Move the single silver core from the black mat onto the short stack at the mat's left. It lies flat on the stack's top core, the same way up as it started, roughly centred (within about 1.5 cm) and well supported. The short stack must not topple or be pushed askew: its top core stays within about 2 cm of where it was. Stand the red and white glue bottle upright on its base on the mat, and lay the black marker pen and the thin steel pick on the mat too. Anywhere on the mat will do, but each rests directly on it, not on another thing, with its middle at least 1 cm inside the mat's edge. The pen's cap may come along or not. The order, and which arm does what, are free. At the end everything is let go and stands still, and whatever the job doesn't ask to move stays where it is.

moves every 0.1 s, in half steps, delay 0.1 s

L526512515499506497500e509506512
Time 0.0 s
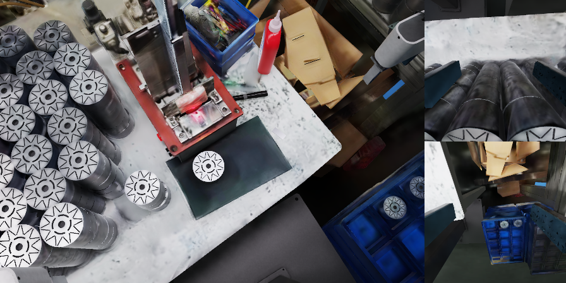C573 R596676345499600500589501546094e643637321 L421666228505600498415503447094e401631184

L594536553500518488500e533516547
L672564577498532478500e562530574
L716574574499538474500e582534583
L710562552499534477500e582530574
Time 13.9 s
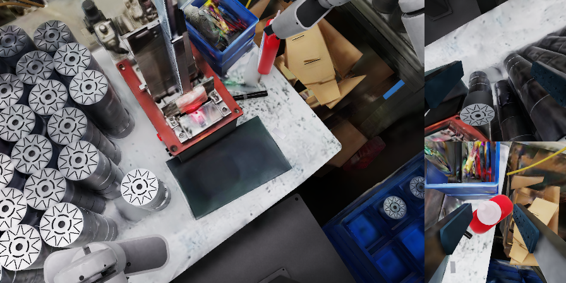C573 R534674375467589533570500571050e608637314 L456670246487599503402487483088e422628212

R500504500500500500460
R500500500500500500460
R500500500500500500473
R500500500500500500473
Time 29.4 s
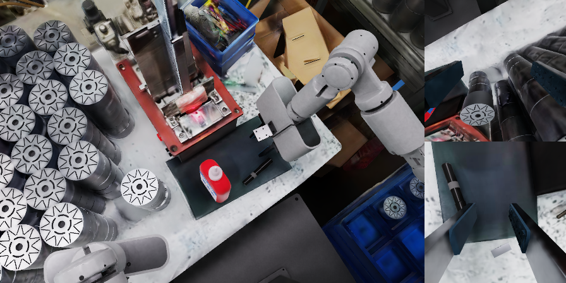C573 R524706313467594492466496594040e602657285 L456670246487599503402487483088e422628212

R471504612494570522500e508504502
R480502604495562520500e508504502
R489502584497548517500e508504502
R498500552499530511500e506502501
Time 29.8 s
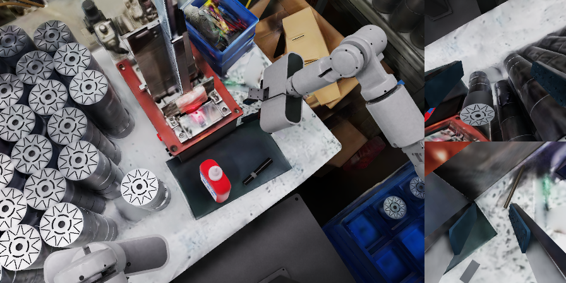C573 R518707335453588508515499599040e603658285 L456670246487599503402487483088e422628212

R501500519498510503500e502500501
hold
hold
hold
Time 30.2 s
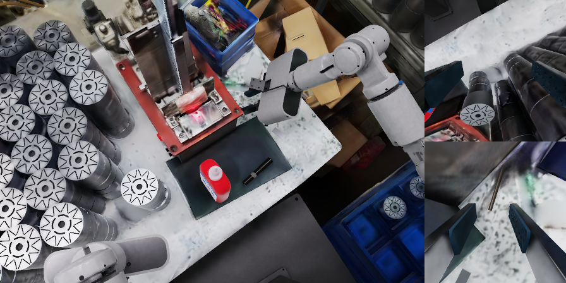C573 R519708339452587511524501597040e604659285 L456670246487599503402487483088e422628212

hold
R497504501500500500495
R495508502500500500495
R495508502
R496506502
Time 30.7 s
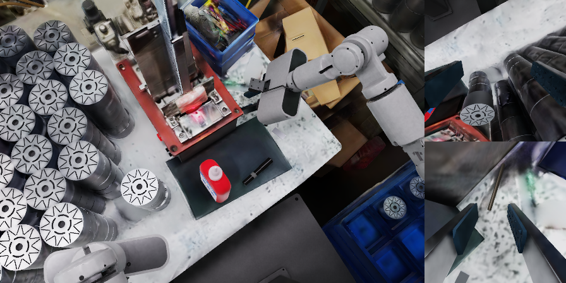C573 R518709340452587511524501597036e604659285 L456670246487599503402487483088e422628212

R496506502
R497506501
R496504500
R497504501
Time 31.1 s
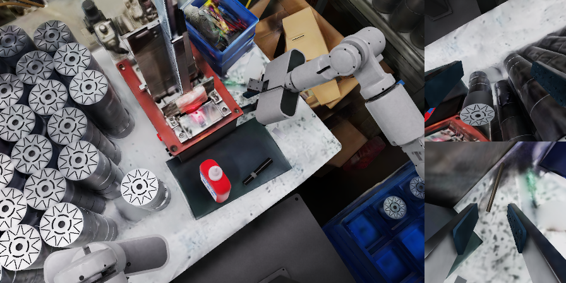C573 R518710340452587511524501597036e604658285 L456670246487599503402487483088e422628212

R497504501
R497504501
R497504501
R497504501
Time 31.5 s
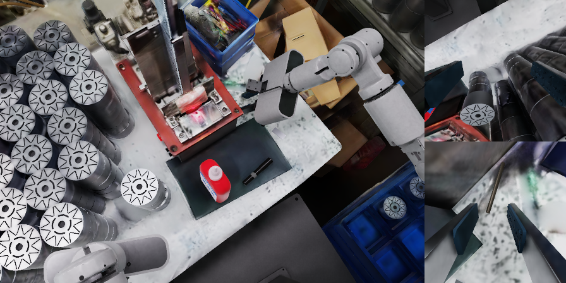C573 R517711340452587511524501597036e603658285 L456670246487599503402487483088e422628212

R497502501
R497504501
R497504501
R497504501
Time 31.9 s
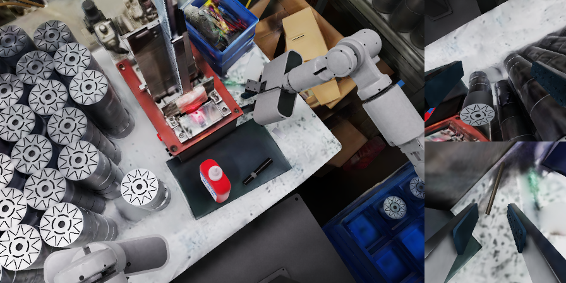C573 R517712340452587511524501597036e603658285 L456670246487599503402487483088e422628212

R496504502
hold
hold
hold
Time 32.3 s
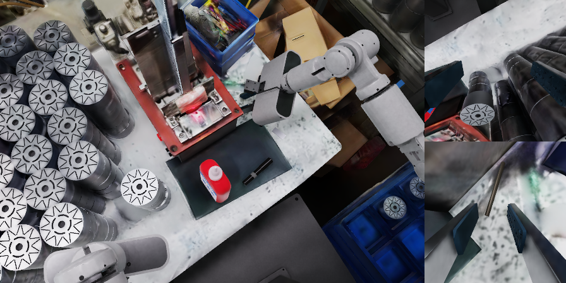C573 R516712340452587511524501597036e603658285 L456670246487599503402487483088e422628212

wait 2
R496504500500498500500
R492508498500496500500
R494504499
R496504500
R497504501
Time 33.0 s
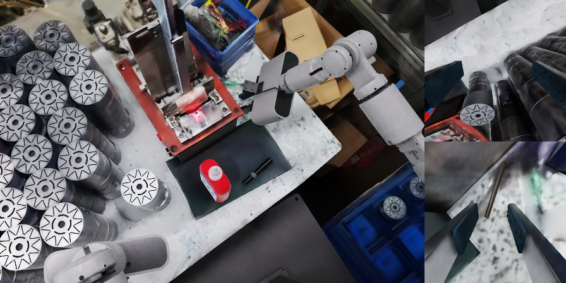C573 R515714341452587511523500597036e602658286 L456670246487599503402487483088e422628212

R498502499500500500464
R498502499500500500464
R500500500500500500475
R500500500500500500488
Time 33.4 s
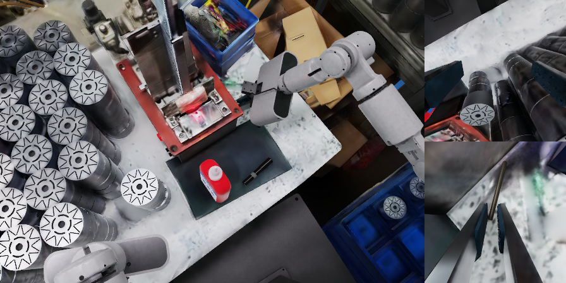C573 R515714340452587511523500597009e602657286 L456670246487599503402487483088e422628212

R500500500500500500495
R500500500500500500495
R500500500500500500495
R507490499
R513480498
R515478497
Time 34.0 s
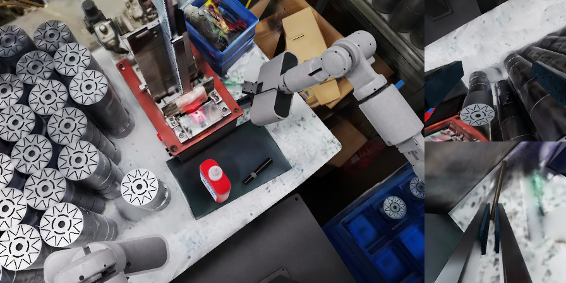C573 R515712340452587511522500597006e602658286 L456670246487599503402487483088e422628212

R518478496
R510488499
hold
hold
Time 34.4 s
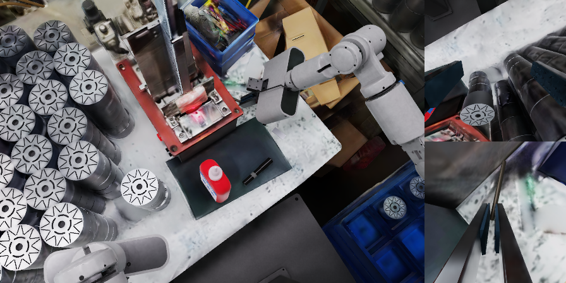C573 R517708340451587511522500598006e604658286 L456670246487599503402487483088e422628212

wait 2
R507498495e513506498
R525494484503504502495e540518498
R544494463504504500495e573530498
R556500433e592532497
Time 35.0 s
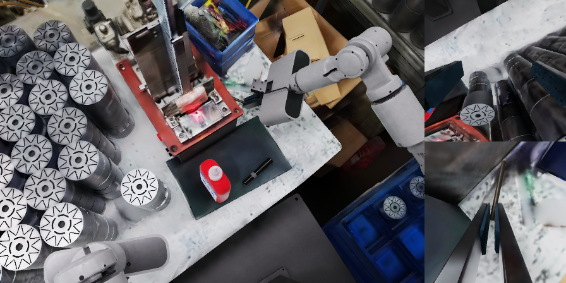C573 R521707338451586513525499597006e609661286 L456670246487599503402487483088e422628212

R558502409500496500495e597528495
R555508403498492499495e589520493
R539508430497494498495e558510496
R516504472e522504498
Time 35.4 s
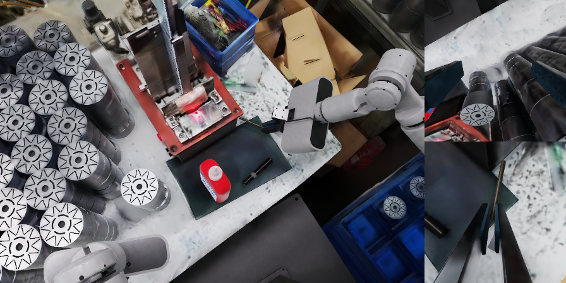C573 R532708320451586511522500598006e626666285 L456670246487599503402487483088e422628212

R503500495
hold
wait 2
R496510495
R493520489
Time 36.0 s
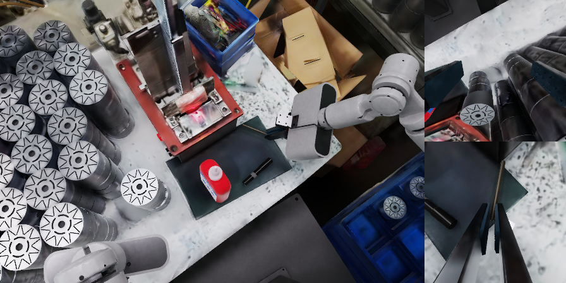C573 R533708318451587511521500598006e629666284 L456670246487599503402487483088e422628212

R491518488
R496514495
R498514499
R500508500500500500516
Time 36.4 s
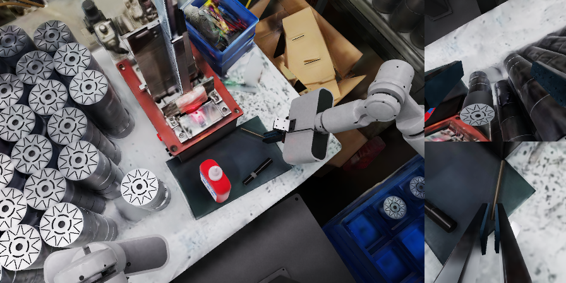C573 R532712316451587511522500598006e629667283 L456670246487599503402487483088e422628212

R500502500500500500517e508496509
R500500500500500500511e506496510
hold
hold
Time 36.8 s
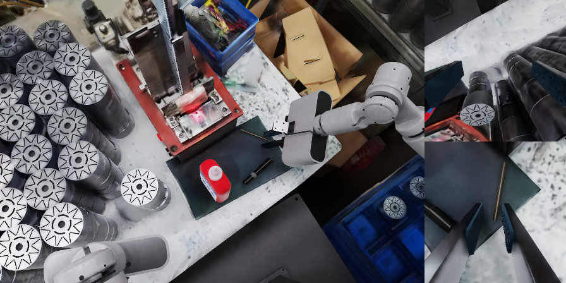C573 R532713316451587510521500598022e629667283 L456670246487599503402487483088e422628212

hold
R503488499500500500514
R507476499500500500514
R510474499500500500505
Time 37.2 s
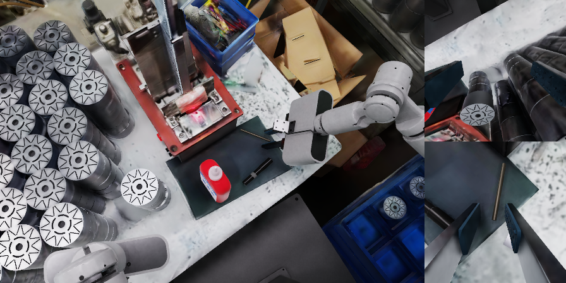C573 R532712316451587510522500598030e629667283 L456670246487599503402487483088e422628212

R510474499
R508474498
R508474498e510488527
R507476499e512488527
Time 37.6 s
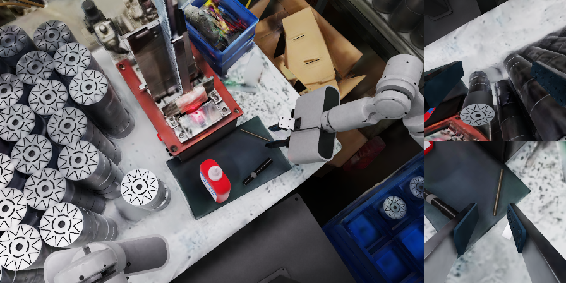C573 R534706315451587510522501598035e630666286 L456670246487599503402487483088e422628212

R509476500503498499514
R508474498500500500514
R508474498500500500506
R509474500
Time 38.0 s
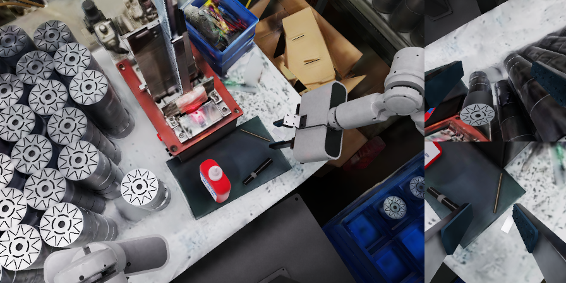C573 R535700315451587510521500598049e631664290 L456670246487599503402487483088e422628212

R510472499e511484529
R510472499e511482534
R509476500
R503488499
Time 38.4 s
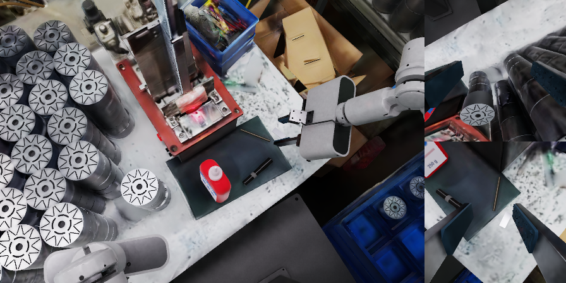C573 R537695315451587511522500598049e632661294 L456670246487599503402487483088e422628212

hold
hold
hold
hold
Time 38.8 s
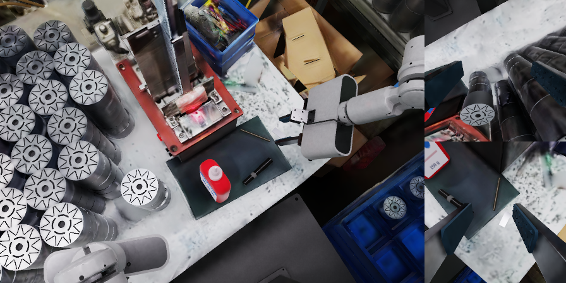C573 R538694315451587511521500598049e633660296 L456670246487599503402487483088e422628212

hold
hold
hold
hold
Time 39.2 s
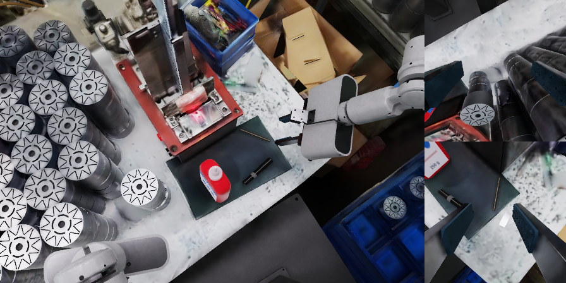C573 R538694315451587511521500598049e633660296 L456670246487599503402487483088e422628212

hold
hold
hold
hold
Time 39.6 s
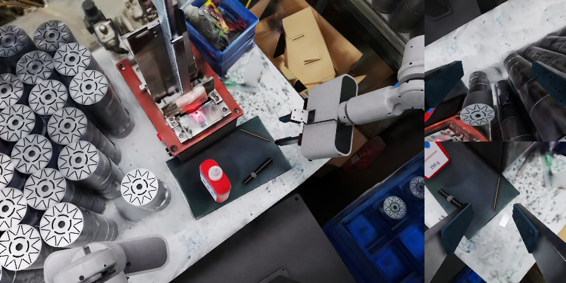C573 R538694315451587511522500598049e633660296 L456670246487599503402487483088e422628212

hold
hold
hold
hold
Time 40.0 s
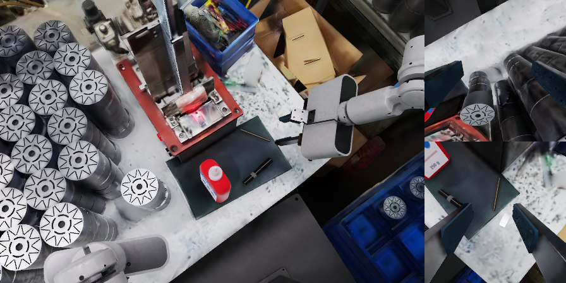C573 R538694315451587511522500598049e633660296 L456670246487599503402487483088e422628212

done
